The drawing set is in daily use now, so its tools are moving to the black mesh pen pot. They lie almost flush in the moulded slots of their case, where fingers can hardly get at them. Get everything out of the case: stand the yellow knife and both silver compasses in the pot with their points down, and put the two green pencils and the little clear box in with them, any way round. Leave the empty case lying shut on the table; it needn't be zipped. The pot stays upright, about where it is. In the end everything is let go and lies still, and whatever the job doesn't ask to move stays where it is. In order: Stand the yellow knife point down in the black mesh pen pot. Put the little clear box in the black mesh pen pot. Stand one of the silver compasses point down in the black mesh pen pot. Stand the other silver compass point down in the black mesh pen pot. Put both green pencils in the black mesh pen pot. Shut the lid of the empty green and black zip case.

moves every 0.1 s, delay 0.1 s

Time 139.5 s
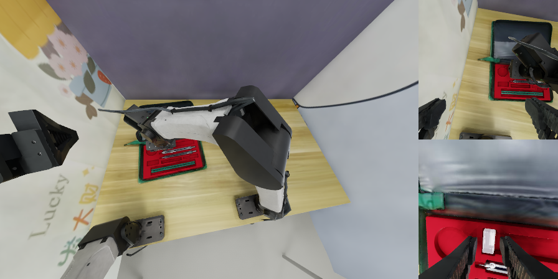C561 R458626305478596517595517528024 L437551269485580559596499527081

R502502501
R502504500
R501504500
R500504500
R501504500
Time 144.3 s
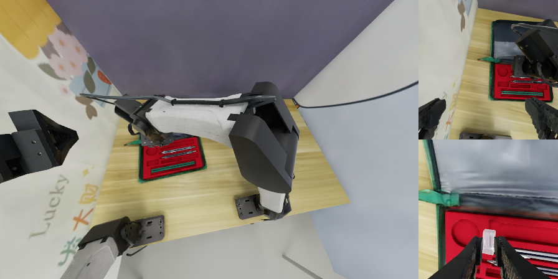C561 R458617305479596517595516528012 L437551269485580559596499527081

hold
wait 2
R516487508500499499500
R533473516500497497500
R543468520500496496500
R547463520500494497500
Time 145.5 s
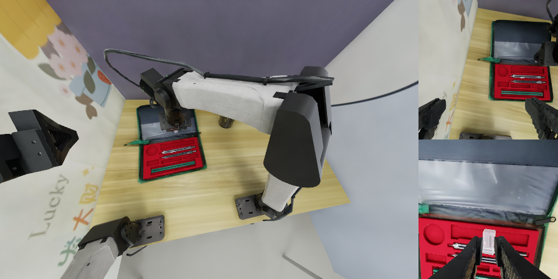C561 R478608318486598516594508532012 L437551269485580559596499527081

R534483505499493498500
R533483505499493498500
R535485504498492498500
R540486506498491497500
R533487504498493498500
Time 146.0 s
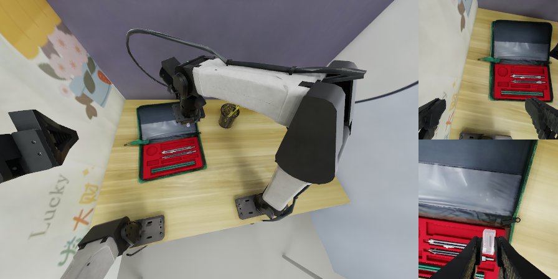C561 R489604325489598516594505535012 L437551269485580559596499527081

R533487503498492498500
R534487504498492497500
R539485507499491497500
R531485505500493499500
R530482507500492499500
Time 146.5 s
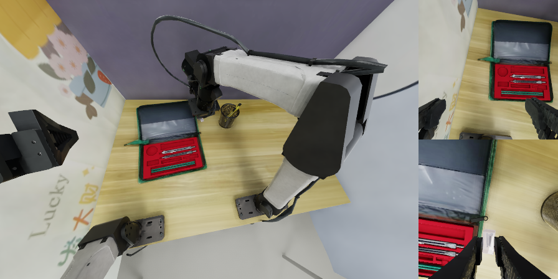C561 R504603331494599514592500538012 L437551269485580559596499527081

R531482508500492499500
R536482511500491498500
R529484508500493500500
R528486507500492499500
R530488508500492499500
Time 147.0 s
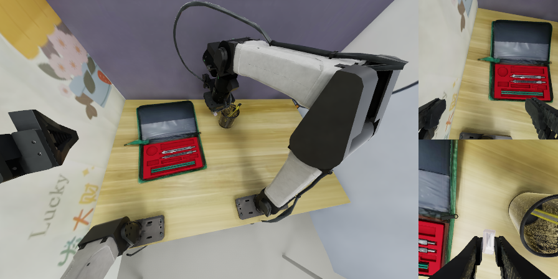C561 R516601337497599513590497543012 L437551269485580559596499527081

R532488511500492498500
R528490509500493499500
R523494507500493499500
R518499504499493499500
R517500504498494499500
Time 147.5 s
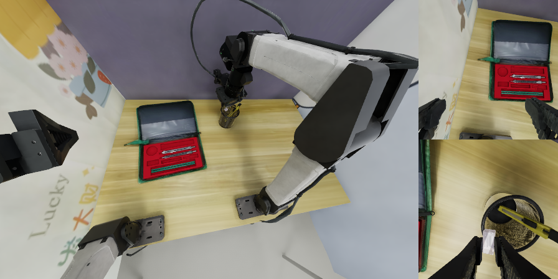C561 R528598342499599514588494548012 L437551269485580559596499527081

R516501504498495500500
R513501504498496500500
R510501501498496500500
R507500501499497500500
R507500501499497500500
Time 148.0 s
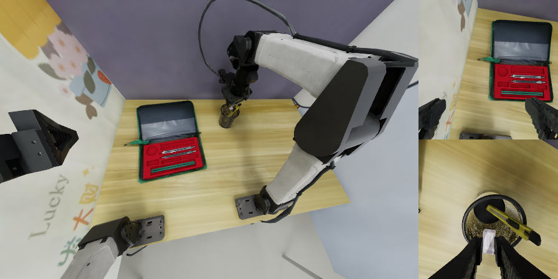C561 R532599345501599514587493549012 L437551269485580559596499527081

R508500501
R508501502
R506500501
R503500500
hold
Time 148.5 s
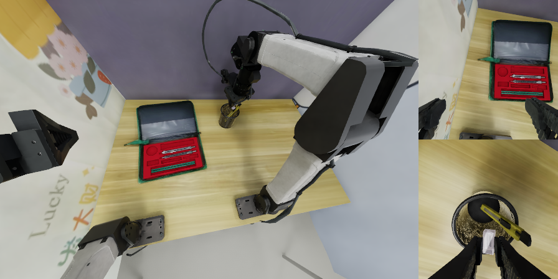C561 R535599346501599513586492550012 L437551269485580559596499527081

R500499498
R500499498
R500499498
R500499498
hold
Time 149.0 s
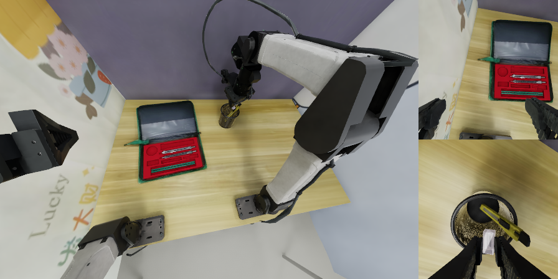C561 R535599346501599513586492551012 L437551269485580559596499527081

R499499498
R499499499
R499499499
hold
hold
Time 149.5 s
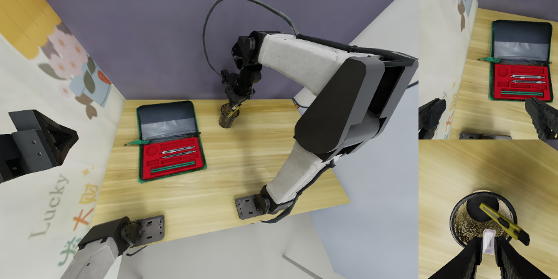C561 R535599345501599513586492551012 L437551269485580559596499527081

hold
hold
R499503500497504502500
R499507501494508504500
R499512501491512505500
R499518500488514505500
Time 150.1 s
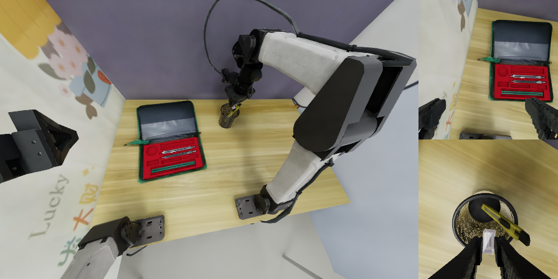C561 R535599347498599510588496548012 L437551269485580559596499527081

R498520497487515505500
R498519496487515505500
R497519495490513505500
R497521496491511504500
R497524496494508502500
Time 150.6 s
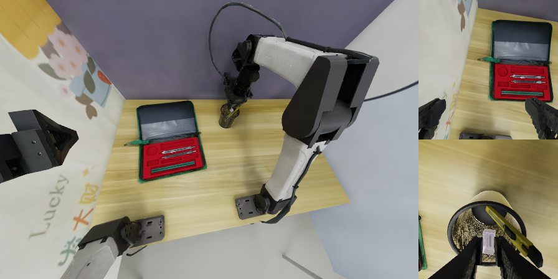C561 R535606347493600499594507534012 L437551269485580559596499527081

R497527496495505501500
R498525496497504500500
R498524497497503500500
R497523498
R497522498
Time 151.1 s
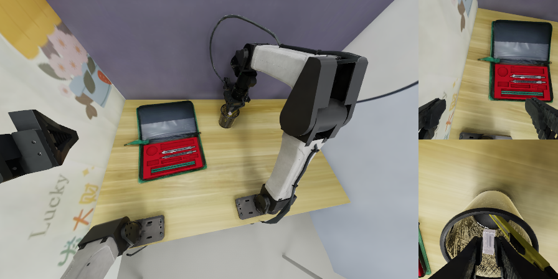C561 R534611347492600497595508530012 L437551269485580559596499527081

R497522496
R498521496
R498521497
R498521497
R498518496498501500514
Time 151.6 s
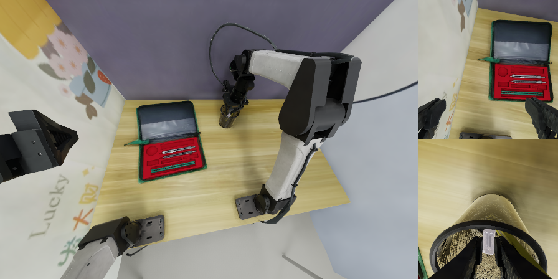C561 R534615347492600497595508529014 L437551269485580559596499527081

R498515495498501500506
R498512496
R499510496
R499510496
R499510495
